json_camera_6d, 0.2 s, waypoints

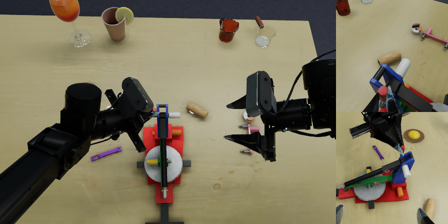R 129 20 562, -86 11 49, 17 -86 49, 69. L -40 3 659, 75 -19 64, 51 78 -37, 8. Camera 746, 0 -42 -91
{"right": {"position": [0.129, 0.020, 0.562], "rotation": [-0.475, -0.504, -0.721, 0.170, -0.857, 0.487], "gripper": 0.069}, "left": {"position": [-0.040, 0.003, 0.659], "rotation": [0.427, -0.597, -0.679, 0.508, 0.780, -0.366], "gripper": 0.008}}

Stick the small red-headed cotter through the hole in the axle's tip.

{"right": {"position": [0.129, 0.020, 0.563], "rotation": [-0.471, -0.507, -0.722, 0.170, -0.855, 0.490], "gripper": 0.070}, "left": {"position": [-0.040, 0.008, 0.668], "rotation": [0.425, -0.605, -0.673, 0.511, 0.775, -0.373], "gripper": 0.000}}
